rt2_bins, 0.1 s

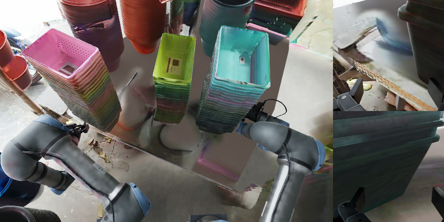R 692 -483 68, 66 67 -33, 71 -70 -1, 88. L 617 518 26, 84 14 -52, 17 -98 1, 87. Camera 71 0 1188, 47 -3 -88, -4 -100 2

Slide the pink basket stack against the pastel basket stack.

0 128 129 129 128 128 128 0 129 128 129 129 127 127 1
